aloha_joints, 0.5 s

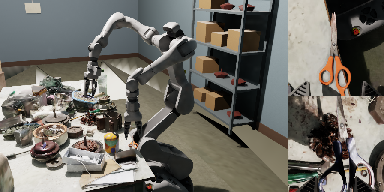R joints 66 -50 -151 -115 40 -24 38, 391 -225 182, 24 13 -96, 95 19 26, 50. L joints -48 60 147 -114 -14 18 -53, 290 298 61, 0 0 -100, -91 41 1, 72. Base. Camera 919 1632 859, -44 -83 -34, -89 46 0
[-0.843, 1.044, 2.571, -1.987, -0.240, 0.322, -0.931, 0.60, 1.146, -0.878, -2.644, -2.003, 0.696, -0.422, 0.661, 0.42, 0.000, 0.000, 0.000]

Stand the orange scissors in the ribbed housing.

[-0.794, 1.025, 2.559, -1.961, -0.239, 0.323, -0.898, 0.62, 1.146, -0.878, -2.644, -2.003, 0.696, -0.422, 0.661, 0.08, 0.000, 0.000, 0.000]
